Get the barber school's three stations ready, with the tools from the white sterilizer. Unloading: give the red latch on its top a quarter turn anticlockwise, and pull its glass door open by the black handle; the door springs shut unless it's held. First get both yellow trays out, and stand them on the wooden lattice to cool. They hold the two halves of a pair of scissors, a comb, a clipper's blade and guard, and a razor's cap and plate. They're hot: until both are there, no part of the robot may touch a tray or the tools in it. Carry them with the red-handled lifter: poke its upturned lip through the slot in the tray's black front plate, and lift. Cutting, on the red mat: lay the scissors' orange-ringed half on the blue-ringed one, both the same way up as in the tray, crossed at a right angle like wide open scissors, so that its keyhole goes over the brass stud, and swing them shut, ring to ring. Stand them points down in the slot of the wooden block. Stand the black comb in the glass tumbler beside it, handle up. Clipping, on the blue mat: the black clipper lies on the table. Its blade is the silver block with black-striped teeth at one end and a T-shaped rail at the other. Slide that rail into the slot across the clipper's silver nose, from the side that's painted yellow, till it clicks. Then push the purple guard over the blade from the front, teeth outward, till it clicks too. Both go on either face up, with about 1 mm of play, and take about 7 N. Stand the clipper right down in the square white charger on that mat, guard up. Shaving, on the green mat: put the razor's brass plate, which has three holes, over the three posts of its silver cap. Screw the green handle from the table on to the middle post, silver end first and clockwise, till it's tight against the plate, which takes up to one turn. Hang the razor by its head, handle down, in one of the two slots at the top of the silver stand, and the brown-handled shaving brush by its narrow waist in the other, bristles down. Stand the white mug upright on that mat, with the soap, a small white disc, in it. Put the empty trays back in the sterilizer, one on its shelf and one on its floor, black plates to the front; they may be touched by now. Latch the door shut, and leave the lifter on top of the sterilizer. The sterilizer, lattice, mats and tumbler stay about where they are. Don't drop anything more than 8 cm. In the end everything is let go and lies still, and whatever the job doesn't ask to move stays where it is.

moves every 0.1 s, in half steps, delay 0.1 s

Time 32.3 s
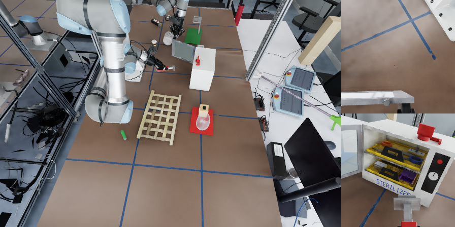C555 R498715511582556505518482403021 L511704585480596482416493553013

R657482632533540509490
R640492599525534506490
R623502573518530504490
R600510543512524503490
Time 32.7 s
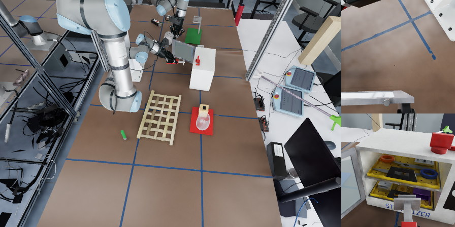C555 R516713527581559499502495400021 L511704585480596482416493553013

R580514522506518501490
R557514511504514502490
R541512504502510500490
R530508501500506500490
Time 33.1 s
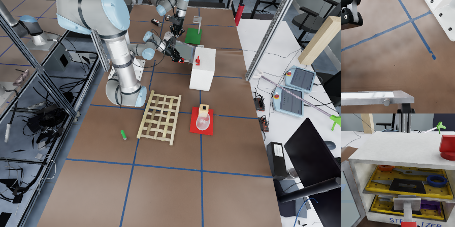C555 R526715530580560495494499400021 L511704585480596482416493553013

R522508500
R516504498
R510502499
R508500499
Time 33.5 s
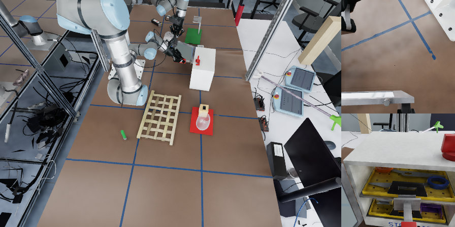C555 R529716530580560493492499400021 L511704585480596482416493553013

R504500500
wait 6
R508498503502504500490
R512498503502508498490
R518498504500510498490
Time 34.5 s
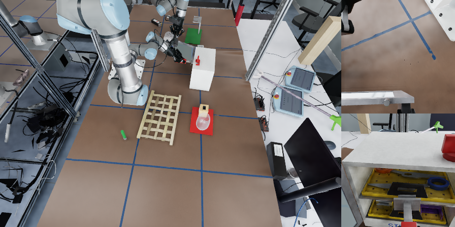C555 R530716530580560493492499400021 L511704585480596482416493553013

R522498502500512498490
R522498502500512498490
R522498500500512500490
R518500500500510500490
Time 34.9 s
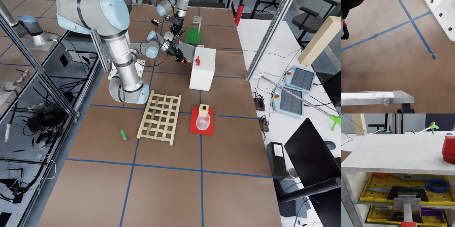C555 R532716531580559489487499401021 L511704585480596482416493553013

R516500500500508500490
R514500501500508500490
R512500501500506500490
R510500499
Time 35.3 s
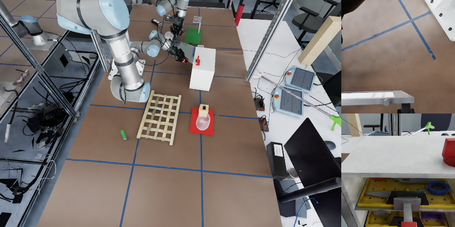C555 R534716531579559486484499401021 L511704585480596482416493553013

R506500499
hold
hold
hold
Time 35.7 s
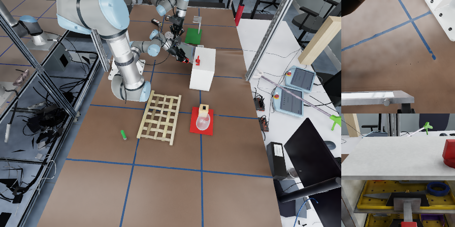C555 R535716531579559485482500402021 L511704585480596482416493553013

hold
R500496500
R500490500
R498486498500500496490
R498484498499498492490
R498486496499496488490
R495492494498496484490
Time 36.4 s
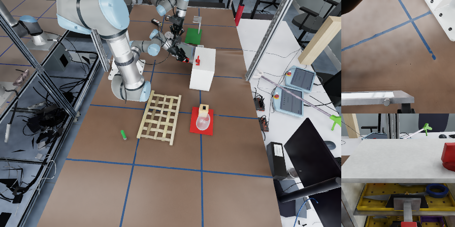C555 R536714531580558485482499402021 L511704585480596482416493553013

R493494495498494482490
R493496495498494482490
R493498495498494480490
R493498495498494480490
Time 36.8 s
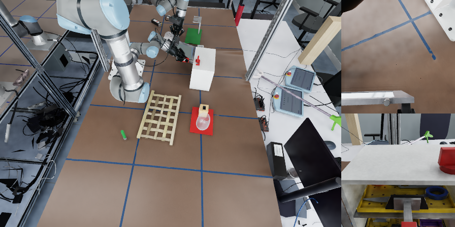C555 R535714530584553486484500401021 L511704585480596482416493553013

R487498495498494482490
R479498494500494482490
R461498496501492488490
R445498497501490492490
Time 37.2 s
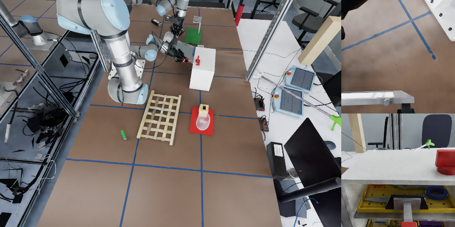C555 R534713529588546488486501401021 L511704585480596482416493553013

R432498498501490494490
R422496501502490496490
R411498498502488498490
R403498497502488498490
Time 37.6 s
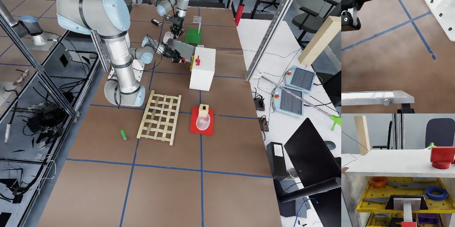C555 R527713529590544492490501401021 L511704585480596482416493553013

R399498492500484500490
R394496488498480500490
R397496476496474500490
R398496467496468500490
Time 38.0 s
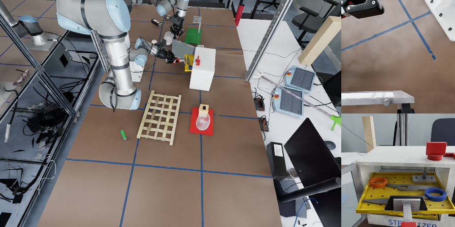C555 R515714528590544497496501400021 L511704585480596482416493553013

R402496459496466498490
R403496455498464498490
R400496465498470498490
R397496476500476498490
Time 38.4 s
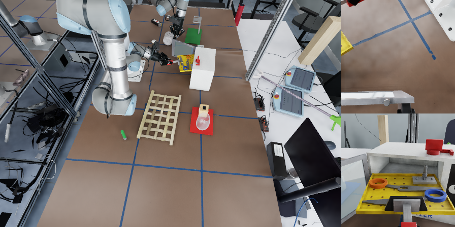C555 R503714524590544509510500400021 L511704585480596482416493553013

R407500473500486500490
R419504468500496500490
R429514432500504500490
R436524400500512500490
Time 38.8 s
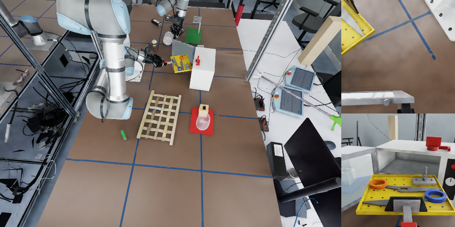C555 R491714520589544515517499401021 L511704585480596482416493553013

R439532365500516500490
R441536341500518500490
R441534327500518500490
R443534319500518498490
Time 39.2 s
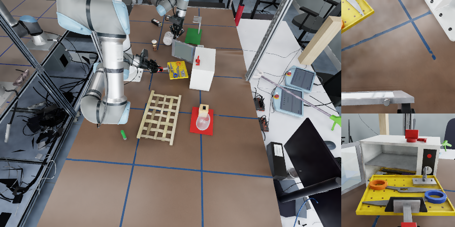C555 R484719504589544508510499400021 L511704585480596482416493553013

R444530314500518498490
R446528310502518498490
R446526310502516498490
R448524308502516498490
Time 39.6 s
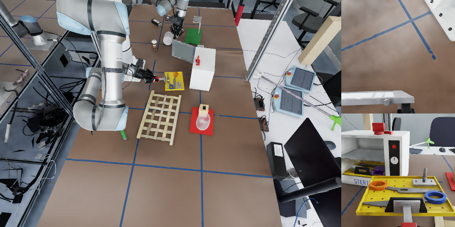C555 R478723484590544502503499400021 L511704585480596482416493553013

R448522308500516500490
R450520308500514500490
R450520308500514500490
R450518308500514500490
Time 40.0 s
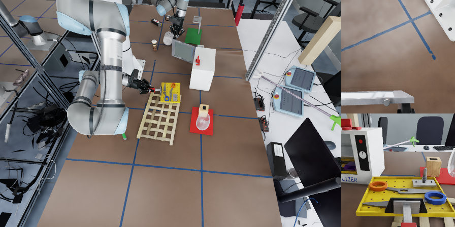C555 R471726458590544495495499400021 L511704585480596482416493553013

R450516308500514500490
R451516306500514498490
R452514308500514498490
R454514308500512498490
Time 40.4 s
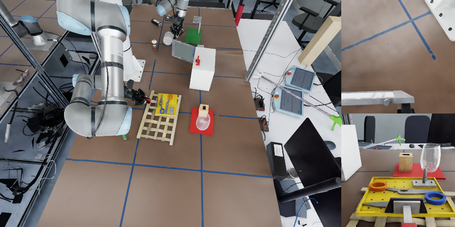C555 R465729435589544490489499401021 L511704585480596482416493553013

R457512325500512500490
R463510343500510500490
R470508370500508500490
R476506396
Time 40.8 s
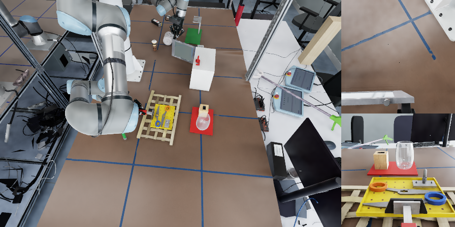C555 R460731417589544486485499401021 L511704585480596482416493553013

R483504423
R487504445
R492502463
R493502473
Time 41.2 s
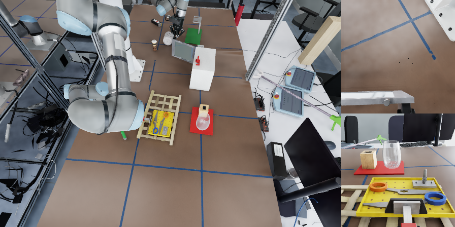C555 R457731406589543484483500402021 L511704585480596482416493553013

R496500482
R497500488
R499500494
hold
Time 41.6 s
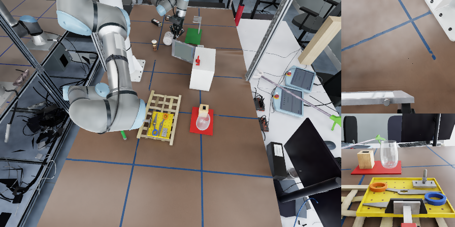C555 R457731404589543484483500402021 L511704585480596482416493553013

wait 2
R500512498500502500490
R500524498498502498490
R500540498
R498552498
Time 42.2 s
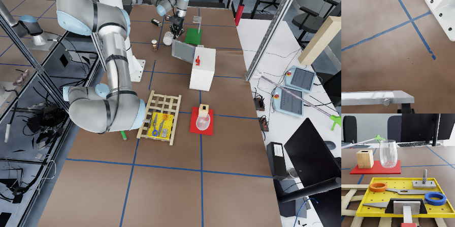C555 R457733403589543483482499402021 L511704585480596482416493553013

R498554500498502498490
R500550500
R500540502500500502490
R500530502503500506490
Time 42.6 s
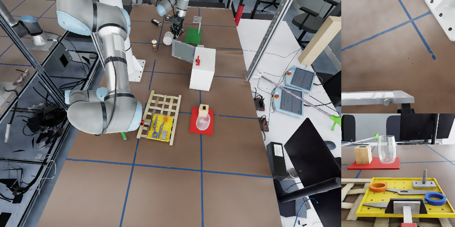C555 R457739403589542483481499402021 L511704585480596482416493553013

R500522502503500508490
R498516502503500508490
R500510502503500508490
R500508502503498508490
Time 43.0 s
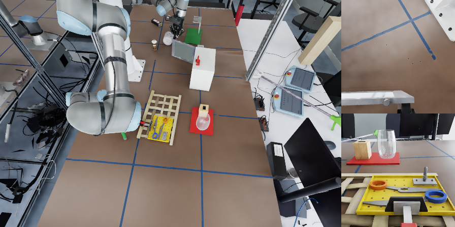C555 R457742403588545483481499402021 L511704585480596482416493553013

R498506502503498506490
R494504503
R488502503
R480500506
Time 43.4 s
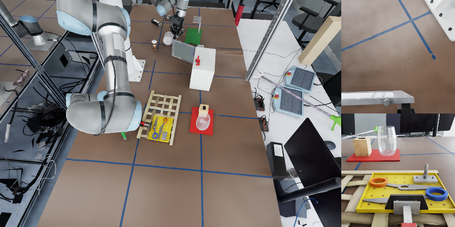C555 R457742403587547484482499402021 L511704585480596482416493553013

R476498506
R474498506
R478498506
R482498506
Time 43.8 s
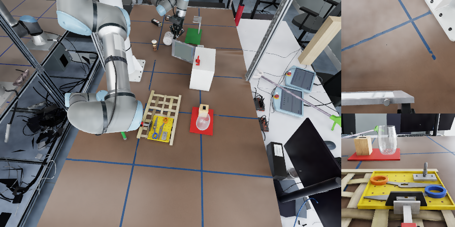C555 R454742404587547484482499402021 L511704585480596482416493553013

R486498505
R490498505
R494500505
R496500504
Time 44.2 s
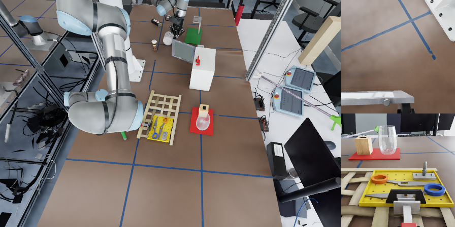C555 R453742404587547484482499402021 L511704585480596482416493553013

R496500502
hold
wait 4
R487492507500502502490
R475486510500502504490
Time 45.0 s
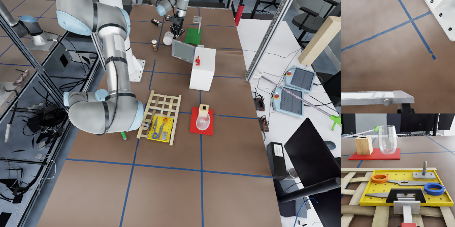C555 R452742404587548484482500402021 L511704585480596482416493553013

R481476536
R493470557501500506490
R525466596
R554464627500496502490
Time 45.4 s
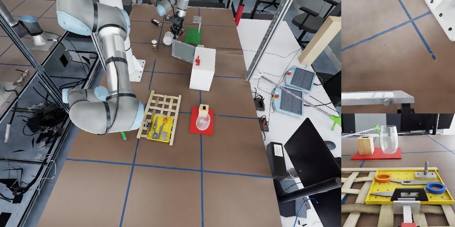C555 R450739409585549484482499402021 L511704585480596482416493553013

R581462657500494502490
R599462675500492500490
R612462688500492500490
R619464696500492498490
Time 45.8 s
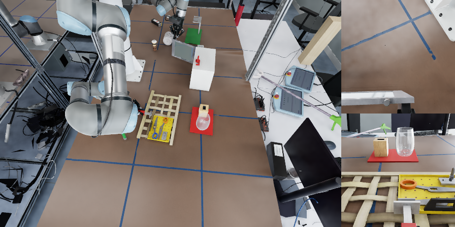C555 R458736425585551485483499401021 L511704585480596482416493553013

R623466699500492498490
R623468699500492498490
R625472699500490498490
R626474701500490498490
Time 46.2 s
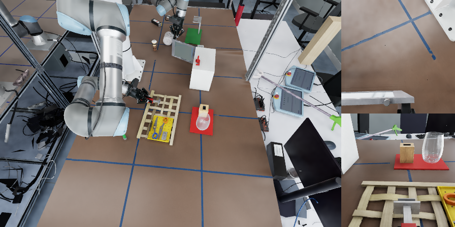C555 R471733449585551488486499401021 L511704585480596482416493553013

R626478701500490498490
R626480701500492498490
R624482701500492498490
R624484701500492500490
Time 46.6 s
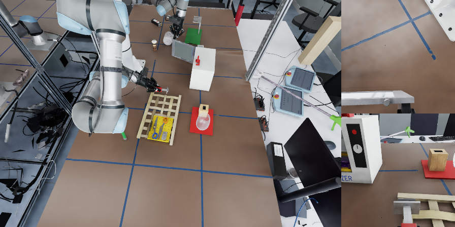C555 R486730473586550491490499401021 L511704585480596482416493553013

R624488701500492500490
R624492701500492500490
R624496701500492498490
R624500701500492498490
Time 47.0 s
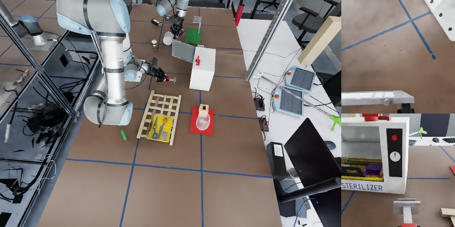C555 R500729497586550494493499400021 L511704585480596482416493553013

R621504691500492498490
R616506680500492500490
R610512640500498500490
R606518604500504500490
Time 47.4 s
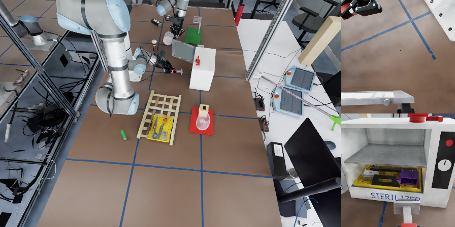C555 R515730523586550497497500400021 L511704585480596482416493553013

R593520566500508500490
R580522535500510498490
R560518516500510498490
R545514506500508498490
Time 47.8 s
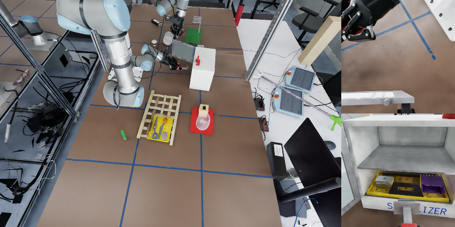C555 R525733531586550494494500400021 L511704585480596482416493553013

R532510501500506500490
R526508498
R518506496
R514504497
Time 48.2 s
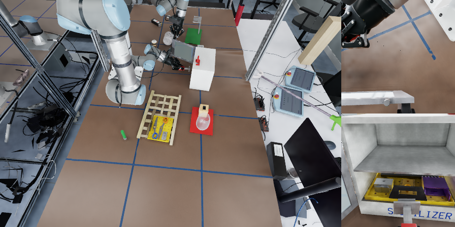C555 R529734531586550493492500400021 L511704585480596482416493553013

R510502497
R506500497
R506500497
R504500498
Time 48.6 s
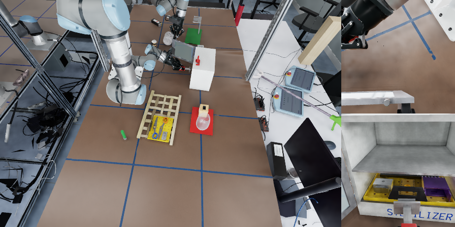C555 R529734531586550492491500400021 L511704585480596482416493553013

R504500498
R504500498
R504500498
R504500498
R504500498
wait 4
